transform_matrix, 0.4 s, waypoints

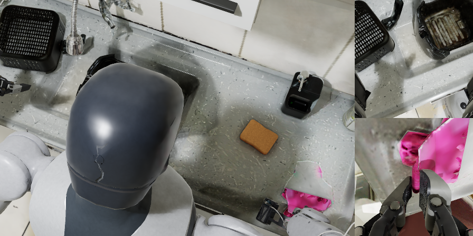R 205 -442 48, 30 -7 -95, 95 -7 31, 9. L 254 449 279, 76 -29 -58, -38 -93 -2, 121. Camera -97 -171 1374, 33 13 -94, 37 -93 0
right matrix: 0.089 0.949 0.303 0.205 0.995 -0.071 -0.071 -0.442 -0.045 0.308 -0.950 0.048; gripper: 0.009
left matrix: 0.534 -0.378 0.756 0.254 -0.239 -0.926 -0.293 0.449 0.811 -0.024 -0.585 0.279; gripper: 0.121

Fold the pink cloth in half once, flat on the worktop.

right matrix: 0.092 0.950 0.299 0.203 0.995 -0.074 -0.070 -0.442 -0.044 0.304 -0.952 0.047; gripper: 0.000
